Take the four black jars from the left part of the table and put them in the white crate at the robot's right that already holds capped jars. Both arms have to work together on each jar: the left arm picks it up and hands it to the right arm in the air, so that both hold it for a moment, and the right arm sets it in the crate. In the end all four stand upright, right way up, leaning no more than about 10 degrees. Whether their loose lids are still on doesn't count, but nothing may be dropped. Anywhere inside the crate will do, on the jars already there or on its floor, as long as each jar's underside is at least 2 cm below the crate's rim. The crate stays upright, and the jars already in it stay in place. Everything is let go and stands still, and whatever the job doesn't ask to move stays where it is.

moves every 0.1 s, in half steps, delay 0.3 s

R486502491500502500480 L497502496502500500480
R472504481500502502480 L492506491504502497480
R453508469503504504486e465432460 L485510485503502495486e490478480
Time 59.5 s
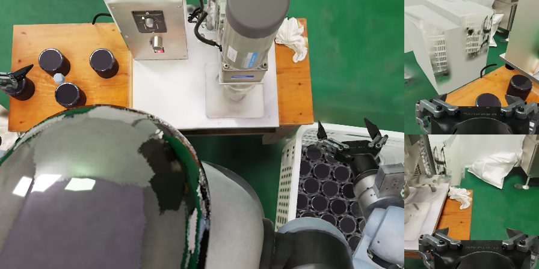C581 R580715298494559581600502506103e540673156 L395715339549557566580498441104e392689206

R445510461503506504500e459408451 L480514482503500495500e486472474
R452512465 L485516485
R453508471501504504500 L485514485504500497500
R445508464503506504500e468414472 L485510485507502496500
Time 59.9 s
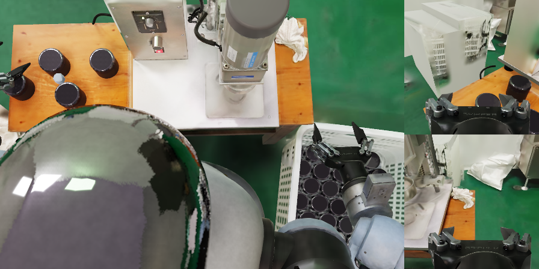C581 R572716293496557582600503503084e533664151 L393715337552553567579499439085e392687205

R455508469501504504500e500414471 L485512485e488478484
R452510467499502504500 L485510487501500496500e480472484
R445508464501504506500 L484516481503504495500
R455508469501504506500e499426486 L485516485
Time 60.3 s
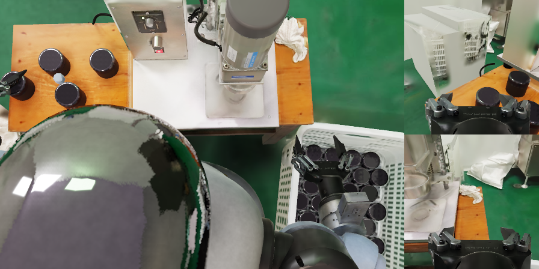C581 R563718287498556583600505500084e526649146 L391717335553550569579499439085e392685202

R457510468501504504500e519420486 L472522473507502494500
R443512463501504504500 L463524459514504489500e491480488
R445512463499506504500 L452532457512502487500e481474488
R468508476e528452496 L467530470503502495500
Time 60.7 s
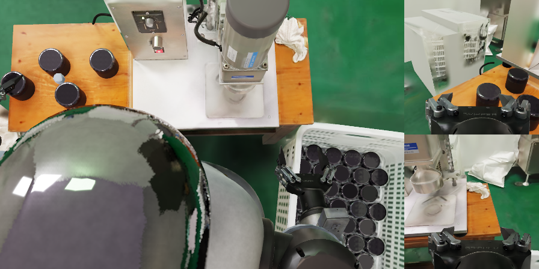C581 R554719281498554584600507497084e524635143 L388719331557545568576500436085e390682200

R475506481501504504500e554456493 L475522477503500495500
R467508478 L479516478507502492500e479480498
R471510478 L475518481505502493500e469472498
R480506484500502502500e538476498 L481520479502502498500
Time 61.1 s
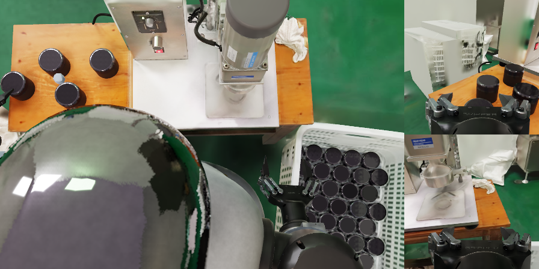C581 R546720276500553585599509494084e525624142 L382723324561536570575500434085e388679199

R485504487e559478498 L486516482502502498500
R481506486 L489510486501500496500e477474499
R485504489500502502500 L490508492504500497500e469466498
R490504492e549492502 L491514488
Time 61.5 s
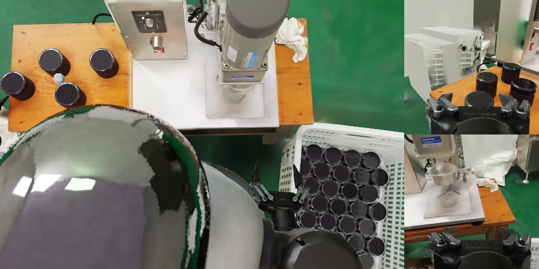C581 R541721272500553585599510493084e531619142 L378725321563531571574500433085e384676199

R492506491e566492502 L492512489500500498500
R486504491 L492506491
R490504492 L492506491502502498500e474472503
R493502495e525496503 L495504495e468464503
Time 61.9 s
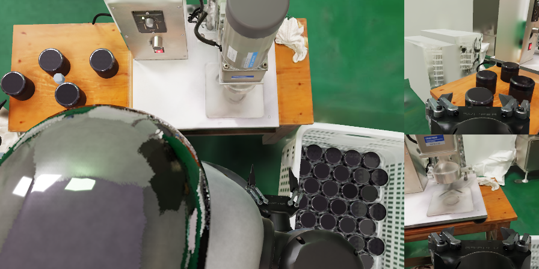C581 R539721271501553585599510492084e538617142 L376726319564529571574501433085e380672199

R497502496e527498502 L498510492
R495500497 L501506496
R500502498
hold
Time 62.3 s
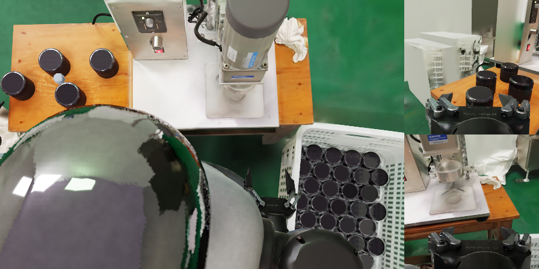C581 R538721270501553585599511493084e543617143 L375727319565528571574500432085e377669200

hold
L512518508
L526538515
L538550523
L538556527e498520521
L524534517e493506514
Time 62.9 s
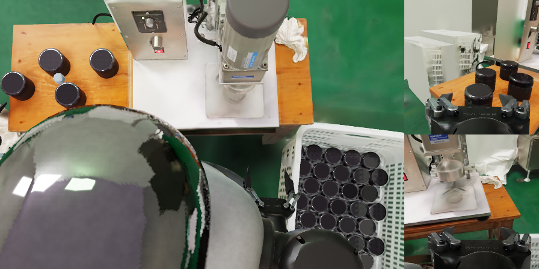C581 R538722270501553585599511493084e544617143 L378731320565528571573501432085e377670201

L519532512
L519540521
L518536519
L511522514
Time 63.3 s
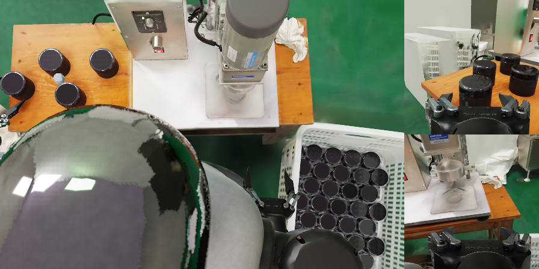C581 R538722270501553585599511492084e544617143 L383739324565528571574500432085e377674204

L503510505500498500460
L500504502500500500460
L500502500500500500471
L500502500500500500483
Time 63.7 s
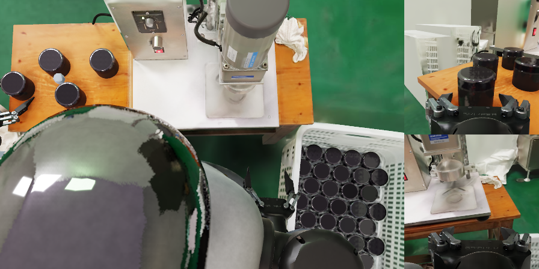C581 R538722270501553585599511492084e544617143 L386744327565528571574500433068e378677207

L500500500500500500483
L500500500500500500483
L500486500
L500472500
L498442502
L500422502
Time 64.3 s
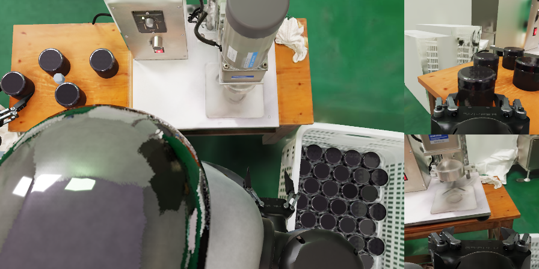C581 R538722270501553585599511492084e544617143 L386743326565528571574500432063e377675206

L500412502
L502414502
L502446502
L502480502
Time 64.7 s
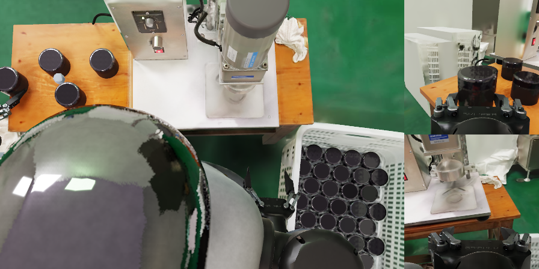C581 R538722270501553585599511492084e544617143 L385731326565528571574499433063e377671202

hold
hold
hold
hold
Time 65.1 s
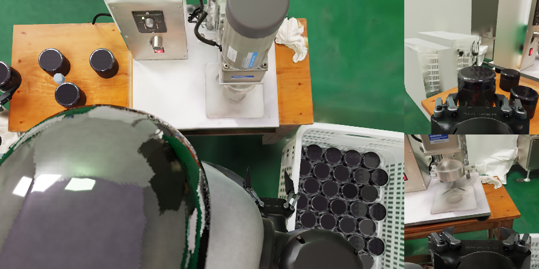C581 R538722270501553585599511492084e544617143 L386724327565528571574500432063e376667199

hold
L520498498502502500490
L540498494502504500490
L561500487500508500490
L570500485500510500490
L571500487500510498490
L570500485500510498490
L572500485500510500490
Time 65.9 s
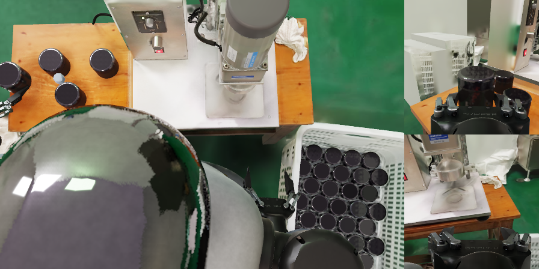C581 R538722270501553585599511492084e544617143 L396724325568528568571501429063e378667198

L570500485500510500490
L571500487500510500490
L573500487500510500490e520510490
L570500485500508498490e520512490
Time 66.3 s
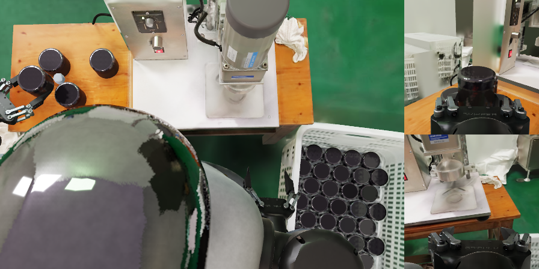C581 R538722270501553585599511492084e544617143 L410724323572528563566501425063e380667195

L571496489500508498490
L573498489500510500490
L571496487502510498490
L571496487502510498490
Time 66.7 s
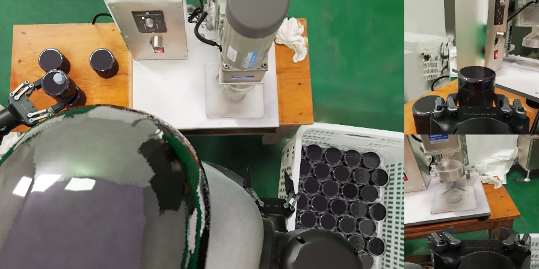C581 R538722270501553585599511492084e544617143 L425725320576528558561500420063e383668194

L573498487500510500490
L571496489500510500490
L571496487502510500490e516516501
L572498485502512500490e516520501
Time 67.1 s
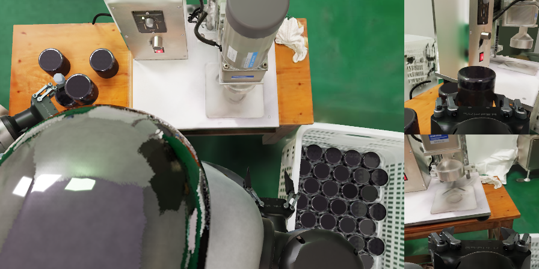C581 R538722270501553585599511492084e544617143 L437725317580529553556500417063e385670193

L570498485502512498490
L570496485502512500490
L572500483502512502490
L570496481502514500490
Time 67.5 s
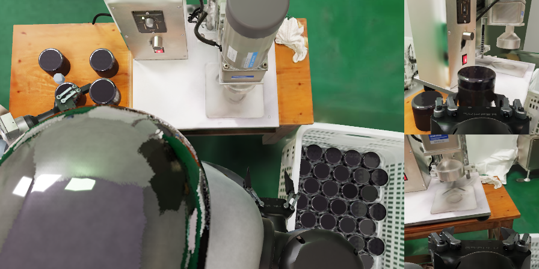C581 R538722270501553585599511492084e544617143 L451725314583528547549501413063e387672193

L570498481502514500490
L571500479504516501490
L567498480502516502490
L567500478502516502490
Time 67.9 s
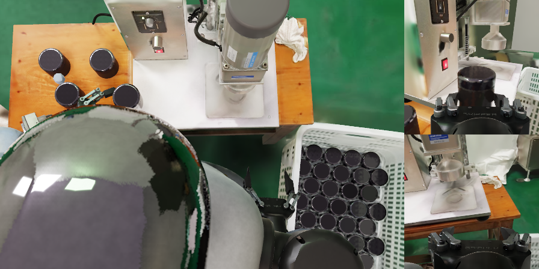C581 R538722270501553585599511492084e544617143 L464726311587530540541502409063e387675195

L571500477505518503490
L566500476504518501490
L566498476504518501490
L570502473505520503490e511530522
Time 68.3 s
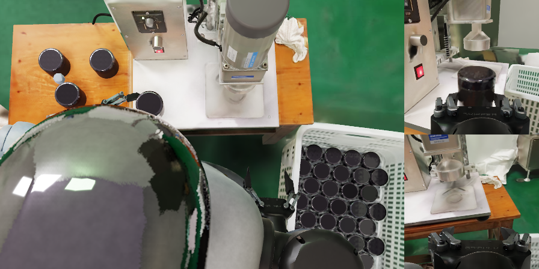C581 R538722270501553585599511492084e544617143 L479727305591531529529505404063e387679199

L568500473504518501490e513530522
L566500476506518501490
L568504471507520503490
L564504474505518503490
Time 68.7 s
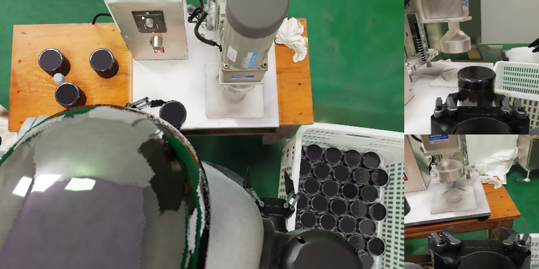C581 R538722270501553585599511492084e544617143 L490728301593532519518508402063e388684204

L566506474504518501490
L570506473504518501490
L566508474505516503490
L566508474505516503490
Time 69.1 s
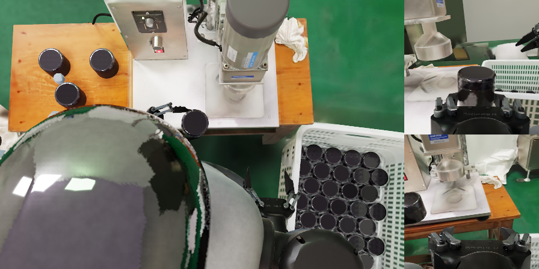C581 R538722270501553585599511492084e544617143 L503730295594534509505512401063e390690210

L568512473504518501490
L564510476504516501490
L564514476505516503490
L566512474505516503490
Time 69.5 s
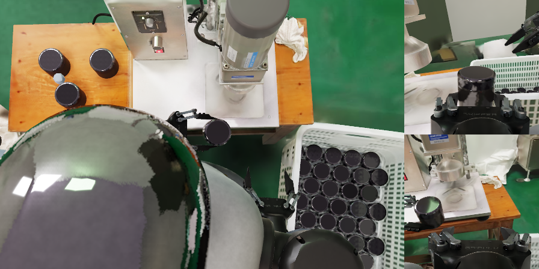C581 R538722270501553585599511492084e544617143 L516732290593537499493516402063e395696216

L561512477504516501490
L539506484502510500490e504516538
L532508489502508502490e497512535
L530510486504508501490
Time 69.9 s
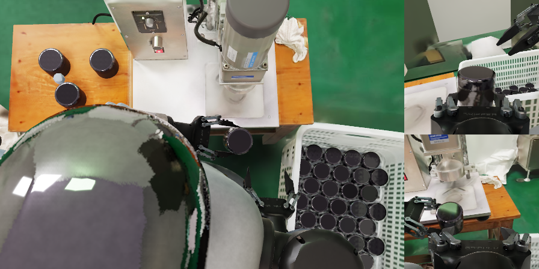C581 R538722270501553585599511492084e544617143 L529735286592539490482519403063e400702223

L532508487504508499490
L526506488502506502490
L521504494e500508529
L519502492500504500490e494506530
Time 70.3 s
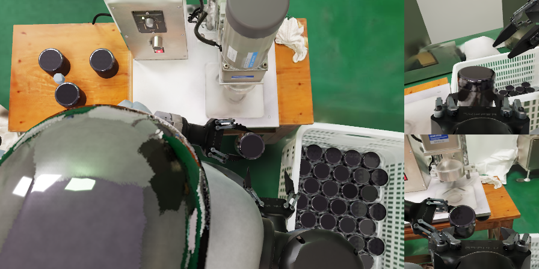C581 R538722270501553585599511492084e544617143 L535737283591540487477521405063e401704230

L513506493
L511504494500504500490
L511502496502504500490
L513502495
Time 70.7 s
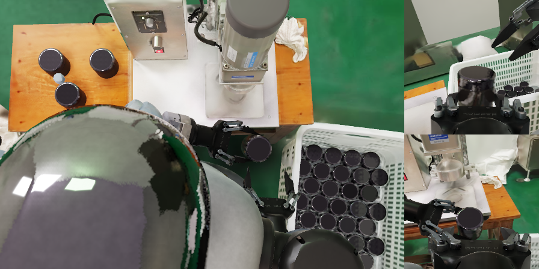C581 R538722270501553585599511492084e544617143 L538737282590541485475521405063e402705233

L513502495500504502490e497504523
L509502496e491502526
hold
L502502498
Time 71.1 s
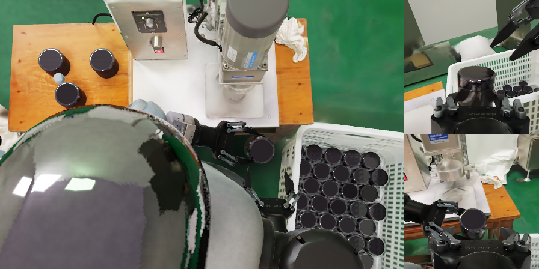C581 R538722270501553585599511492084e544617143 L540738281590541483473521406063e402706235

hold
hold
hold
hold
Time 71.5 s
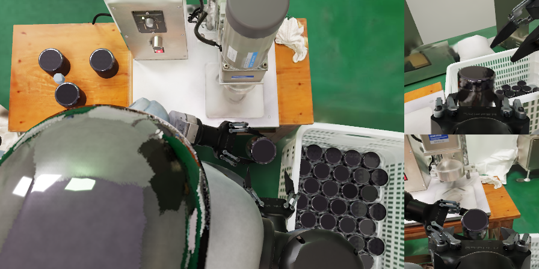C581 R538723270501555584599511492084e544621143 L540738281589541483472521406063e402706237

R498520521492500502500
R494538540484500501500
R495528552488498501500
R496516540494498501500e521564504
R498514531494500501500e524554507
R497518525492498502500
R498512527494498501500
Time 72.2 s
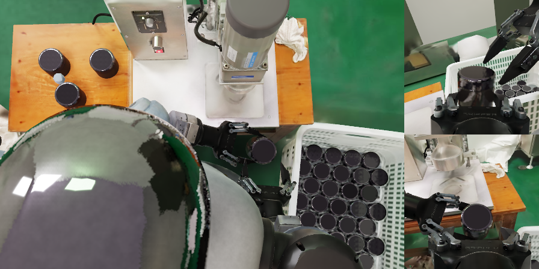C581 R537729277500562579599511492084e545631143 L540738281589541483472521406063e402706237

R501510522496500499500
R500506518496500501500
R499504513
R501502512498500500500
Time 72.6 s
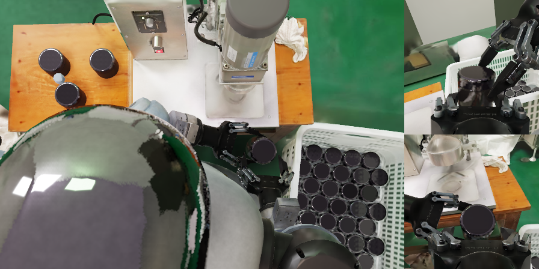C581 R537734281499567574599511492084e548641144 L540738281589541483472521406063e402706237

R500506510
R499504513498500500500
R500508510
R500502508
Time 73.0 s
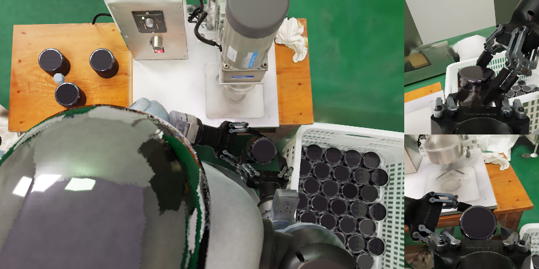C581 R537735283498568573599511492084e548645145 L540738281589541483472521406063e402706237

R501502504498500500461
R500500500498500500461e509504502
R503496504502500500471
R498496502502500500484
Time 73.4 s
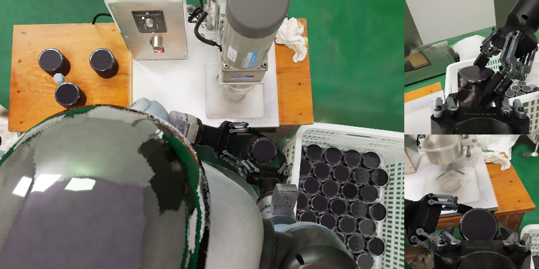C581 R536736284498570572599511492074e548648146 L540738281589541483472521406063e402706237

R498496502500500500484
R498496502500500500484
R498496502
R498498502
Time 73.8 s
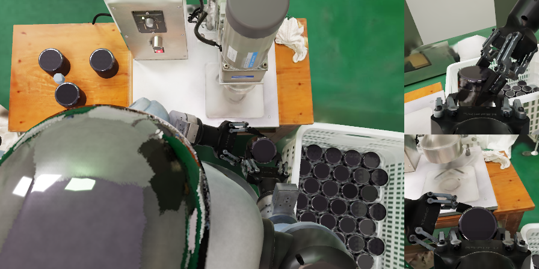C581 R537736284498570572599511492062e549649146 L540738282589541483472521406063e402706237

R498498502
R498496502
R498496502
R498496502
R498496502
R498496502
R498498502
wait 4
L500500498500500500522
L500500498500500500522
L500500500500500500517
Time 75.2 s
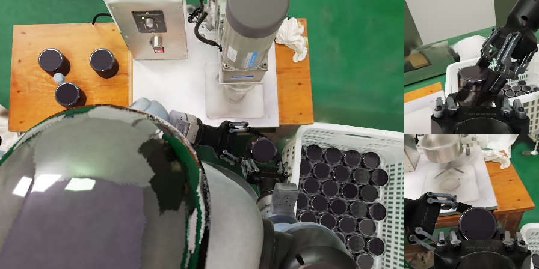C581 R537736284498570572599511492062e549649146 L540738282589541483472521406064e402706237

L500500502502500500505
hold
hold
hold
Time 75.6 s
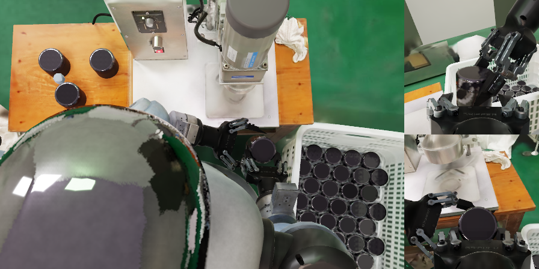C581 R536736284498569572599511492062e549649146 L540738281589541483472522407083e402706237

R518500498 L483492506
R536500496498500500490 L463484508
R554504493494500499490 L444478514498496498500
R561506491493500497490 L436476518498492498500
R560504493 L436480518498492500500
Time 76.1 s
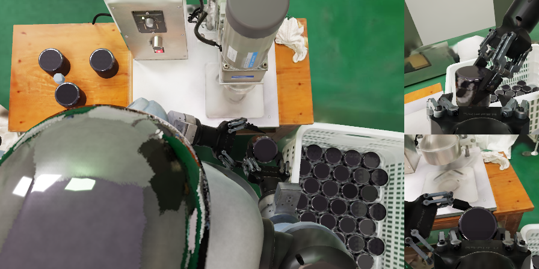C581 R540736284498570572599512492062e550648146 L537736282589541483472522407083e399705236

R557516490495500497490 L437480523495488497500
R561524489493502497490 L434484528493482495500
R557524490493502497490 L436492528493480497500
R553528491495500497490e530502508 L438492527493478497500
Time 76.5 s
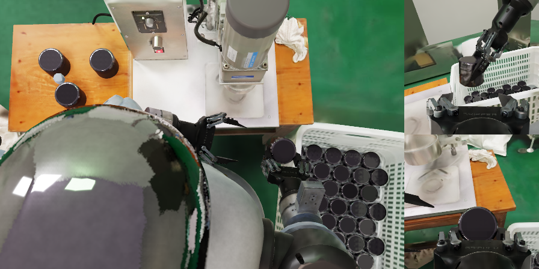C581 R551737283498572569599511491062e554647147 L525731285591539487478520404083e390699232

R553534489495500497490e535504509 L435492530493478495500
R551536489495502495490 L434496528493478495500
R549536490495502497490 L432498529493478497500
R550538487495502497490 L432496527493478497500
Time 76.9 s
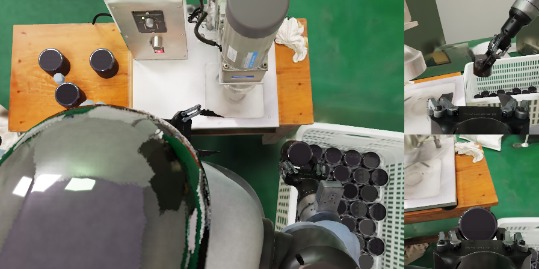C581 R562743281500574567599509490062e558648148 L512729291594535499494515401083e383691223

R550538487495502495490 L434496528494480499500e492466455
R547538488495502497490e529508512 L434496528493482497500e497468456
R551540489495502497490e533508513 L433494531495480495500
R550540487493502497490 L434500528496480499500
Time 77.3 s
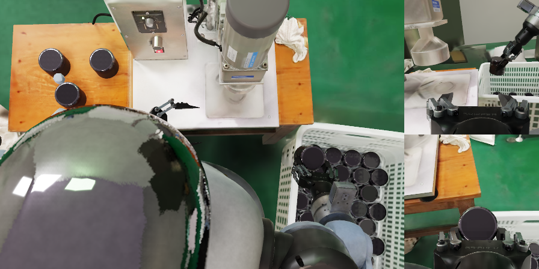C581 R572750279503577564599506489062e562650150 L499728297594533512509511401083e379684215

R549540490495502497490 L434502526496480499500
R549542490495502497490 L430498529495480497500
R547542488495502497490 L432502529495482497500
R543544491496502499490 L432502529496484499500
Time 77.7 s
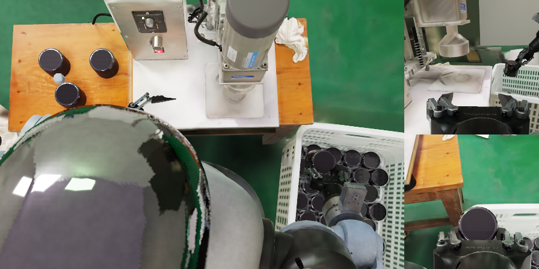C581 R582758277505578562599504487062e567653152 L485726304592530525524507403083e378677207

R543548491494502499490 L428502527496484499500
R542546493493502497490 L432502525498486498500
R538548494 L432504525498486498500
R536554495496500499490 L430504525498488498500
